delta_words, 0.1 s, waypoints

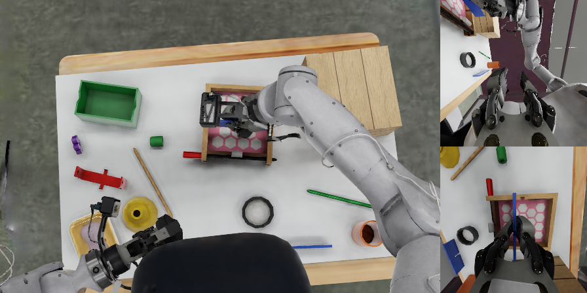R 24 1248 267, -49 87 -2, 7 7 100, 6. L -89 1127 33, 87 0 49, 0 -100 0, 25. Camera 1345, 0 99 17, 100 0 0

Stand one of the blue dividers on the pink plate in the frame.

R right 1 down 6 away 12 tipaway 3 ccw 1 tipright 1 close 6 L away 1 tipaway 0
